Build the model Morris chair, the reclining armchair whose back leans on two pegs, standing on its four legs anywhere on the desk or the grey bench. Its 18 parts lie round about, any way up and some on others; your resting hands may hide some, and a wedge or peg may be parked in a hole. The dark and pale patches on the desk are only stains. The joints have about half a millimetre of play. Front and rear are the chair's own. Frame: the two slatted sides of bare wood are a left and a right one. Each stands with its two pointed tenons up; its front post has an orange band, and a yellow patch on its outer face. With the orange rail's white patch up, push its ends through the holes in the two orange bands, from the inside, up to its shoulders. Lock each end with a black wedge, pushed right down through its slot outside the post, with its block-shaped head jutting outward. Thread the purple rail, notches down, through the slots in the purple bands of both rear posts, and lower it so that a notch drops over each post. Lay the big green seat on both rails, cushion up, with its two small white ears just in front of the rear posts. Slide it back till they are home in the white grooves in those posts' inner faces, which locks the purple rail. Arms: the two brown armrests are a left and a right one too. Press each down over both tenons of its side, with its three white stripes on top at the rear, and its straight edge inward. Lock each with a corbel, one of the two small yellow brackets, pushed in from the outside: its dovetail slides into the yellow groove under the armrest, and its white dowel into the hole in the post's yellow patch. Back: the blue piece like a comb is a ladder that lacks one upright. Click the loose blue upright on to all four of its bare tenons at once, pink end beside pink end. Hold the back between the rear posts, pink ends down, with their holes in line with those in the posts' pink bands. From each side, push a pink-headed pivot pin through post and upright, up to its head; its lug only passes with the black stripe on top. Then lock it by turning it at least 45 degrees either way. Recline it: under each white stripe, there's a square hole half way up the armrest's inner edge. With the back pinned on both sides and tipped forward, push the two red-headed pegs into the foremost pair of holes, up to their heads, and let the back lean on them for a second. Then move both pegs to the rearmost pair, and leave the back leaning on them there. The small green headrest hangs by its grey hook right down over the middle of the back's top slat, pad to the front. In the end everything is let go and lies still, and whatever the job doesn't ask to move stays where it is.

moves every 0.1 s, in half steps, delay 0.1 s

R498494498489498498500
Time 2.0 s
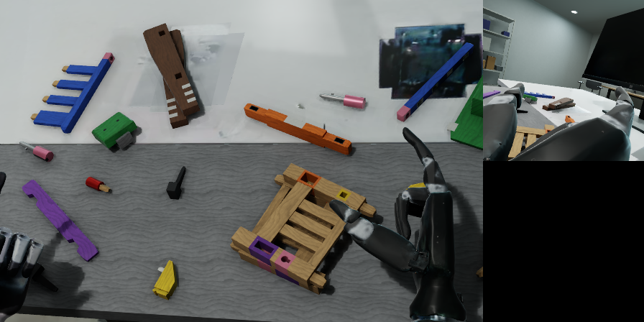C551 R510645354431466564572479566095e510668250 L408637351551419528473516595095e402668252

R498486498481496495500
R497472492477494494500
R497468492472492493500
R497462492470490493500
R499456494470490491500
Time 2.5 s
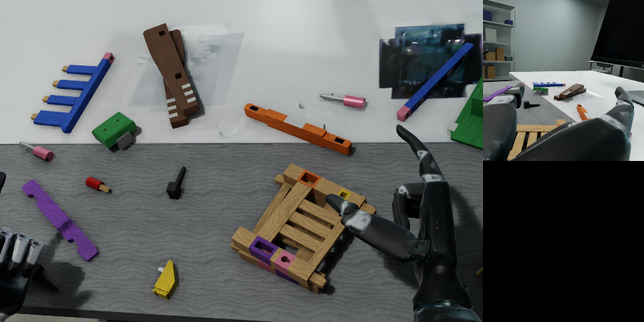C551 R509643355428483567568494573095e516667249 L409637351551419528473516595095e402668252

R497454494476488488460
R493466493475482474460e818364594
R497496492485478462461e750362583
R503514493498476452476
R510516496512478451492
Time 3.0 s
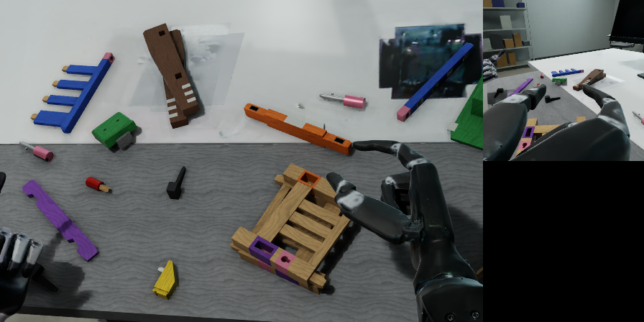C551 R505638353419500559559503581035e555654258 L409637351551419528473516595095e402668252

R504512499516480463500e570430531
R497518496513480467500e560436532
R504514499514480465500
R502510502512480465500
R498512500512480465500
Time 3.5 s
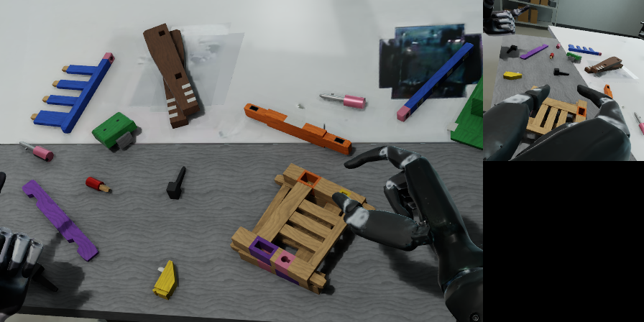C551 R503643351412520544540479589030e571640264 L409637351551419528473516595095e402668252

R496510501513480467500
R498510500511480468500
R498508500511480468500e523456530
R498506500513480469500
R498506502513478467500
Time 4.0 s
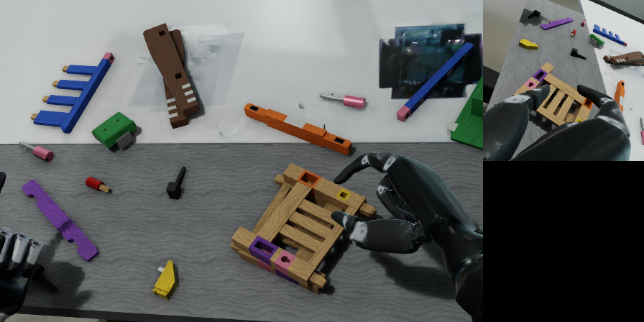C551 R500647350414541530515464592030e576632270 L409637351551419528473516595095e402668252

R498506502511480468500
R498504502511480468500
R496506503511480468500
R499506504511482468500
R499506504510482466500
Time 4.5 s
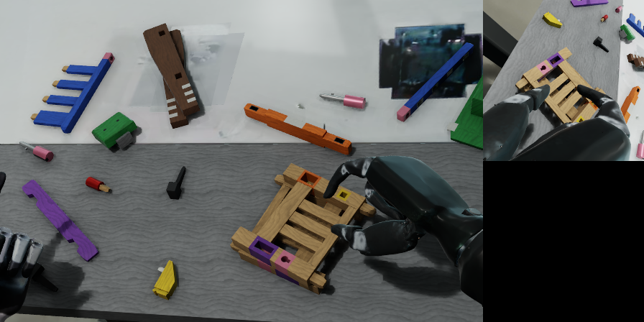C551 R498651348424562519487457589030e578625276 L409637351551419528473516595095e402668252

R496504503510480466500
R494502501511480468500
R494502503511482468500
R494504503511482468500
R492504503511482468500
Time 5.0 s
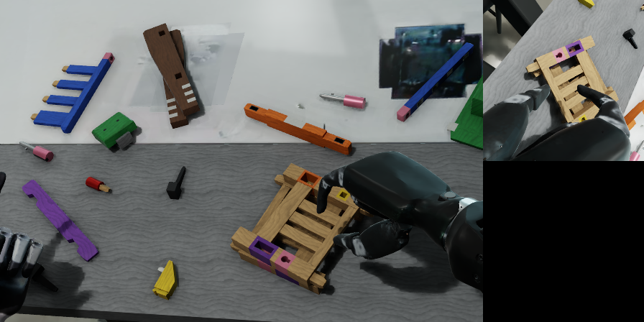C551 R496656347442581512460460582030e579619284 L409637351551419528473516595095e402668252

R492504503511484468500
R488504502513484467500e487494531
R482504501511482468500e483500531
R479506497509484470500
R482506501511484470500
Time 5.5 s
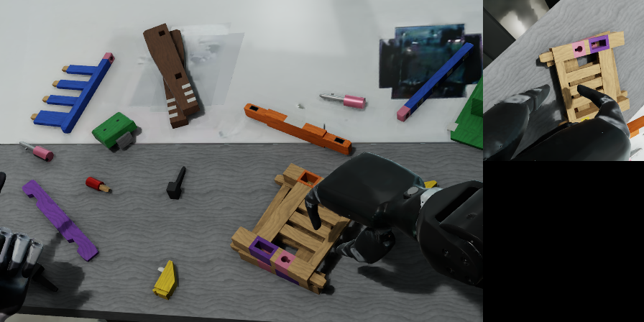C551 R495660346468594511438470573030e576617291 L409637351551419528473516595095e402668252

R481508497511484468500
R482508499510486466500e469518534
R479506497509488468500e466530528
R475506496508492478500
R479508495506494485500
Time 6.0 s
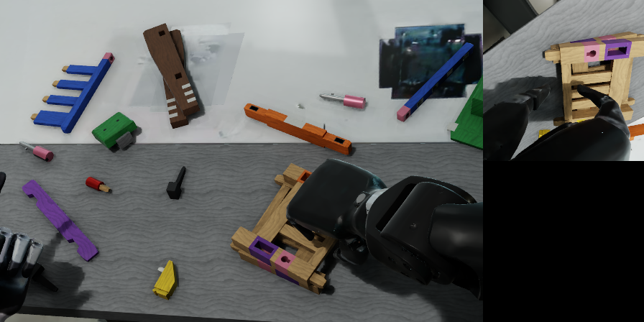C551 R492665345496599516424487564030e570618299 L409637351551419528473516595095e402668252

R485508494504496485500
R488504500505496483500e471532511
R486502498504496487500e474538502
R483504497503498491500
R487508494504498487500
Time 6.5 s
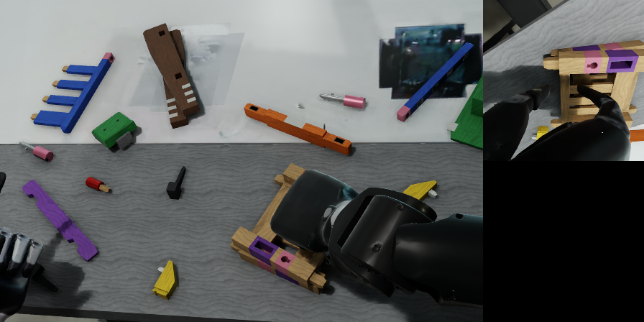C551 R490667344510598519422496562030e564624303 L409637351551419528473516595095e402668252

R489504498503498491500e482522501
R490498500e491518495
R496496503
hold
hold
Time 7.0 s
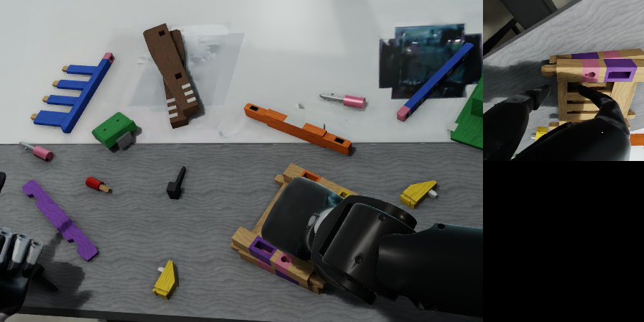C551 R488668343515597519421500562030e561627303 L409637351551419528473516595095e402668252

hold
hold
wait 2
R502510502
R505516503
R507520503e497534472
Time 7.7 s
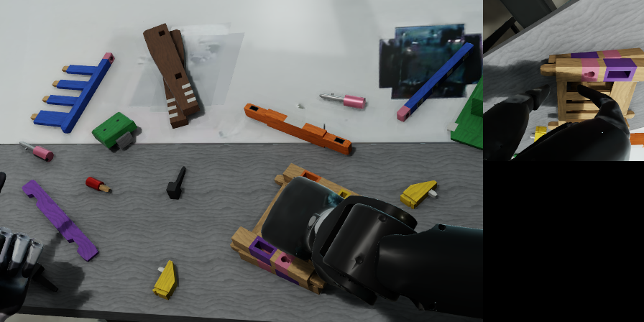C551 R488669344514597520421499561030e561628302 L409637351551419528473516595095e402668252

R504518501e493542469
R502518498
R497518494
R498514500e490530477
R498514502e487534474
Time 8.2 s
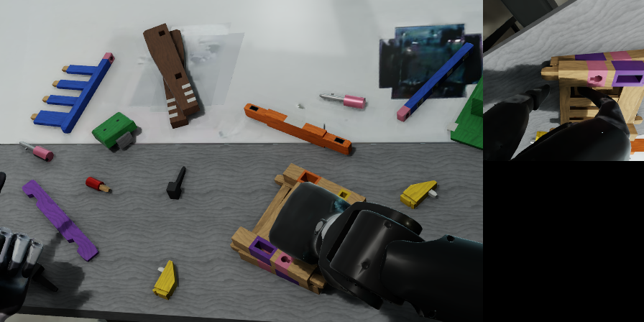C551 R490672345515597520421500561030e560633298 L409637351551419528473516595095e402668252

R495512497498502502471
R497508494498500502471
R498502498500500502494
R498502498500500500494
R498502498498500500494
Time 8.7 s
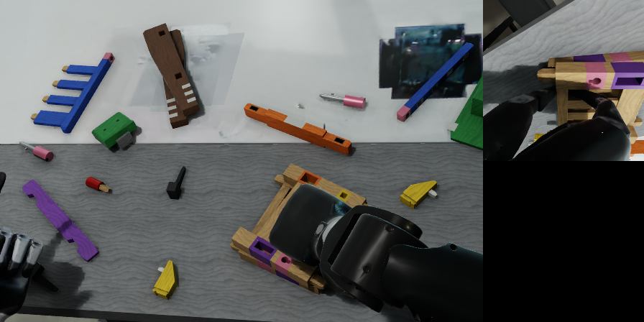C551 R490674345515597521421499561010e559637295 L409637351551419528473516595095e402668252

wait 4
R500482500
R502466502
R501452504
R501444508e500488512
R501460508e499496506
R499482504
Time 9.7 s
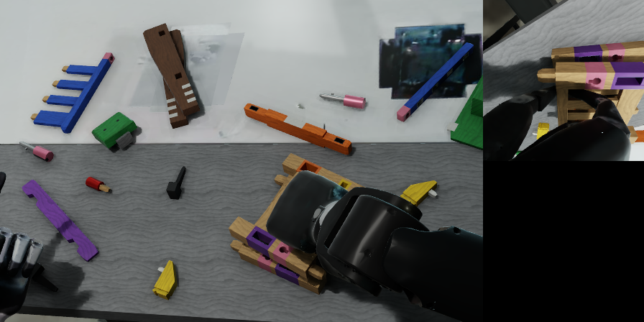C551 R490667345515597519422500562010e559635298 L409637351551419528473516595095e402668252

R498494498
R498496498
R498496500
R498496500
R498496500
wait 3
R498498500502500502494e500502498
R490496504501498504494e498502500
R481496507497498509494e493502505
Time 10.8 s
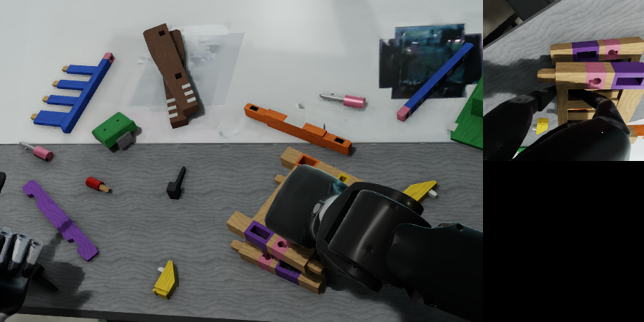C551 R490665345514597520421499561010e558635298 L409637351551419528473516595095e402668252

R468490514497498517494e490502510
R459484521495496521494e484502513
R450476527494496525494e479502518
R440468531495496531494e475502522
R431456534494496538494e472502525
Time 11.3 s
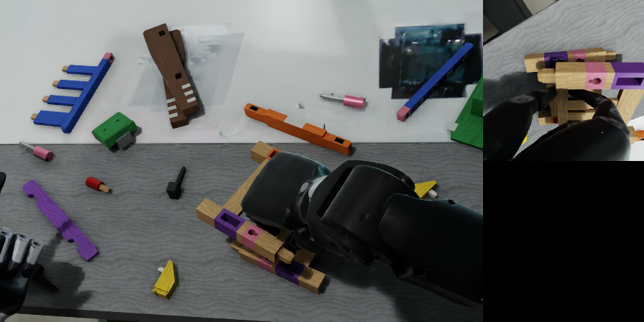C551 R480661348497599515420488559010e555636301 L409637351551419528473516595095e402668252

R426444539493496542494e466502528
R422430544494498548494e462502529
R421414546493498554494e460500529
R423400548490498561494e457498532
R428384555489502567494e455496532
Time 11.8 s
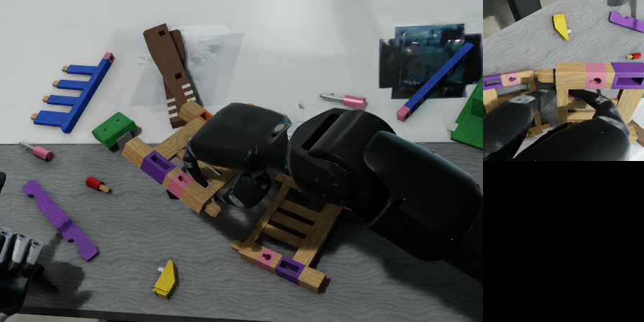C551 R462644357455589506429461559010e547636307 L409637351551419528473516595095e402668252

R437368561490504571494e451496533
R451354567488506575494e447494533
R468344572487508579494e445492534
R489342579484512582494e443490532
R513344587480514587494e442490530
